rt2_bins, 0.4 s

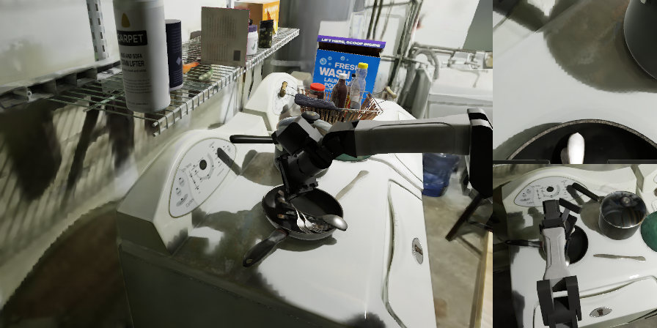R 576 37 38, 56 -35 -75, -52 -85 1, 7. Camera 291 679 537, 47 -72 -51, -82 -57 6

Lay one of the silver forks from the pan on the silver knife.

0 131 129 166 128 128 128 255
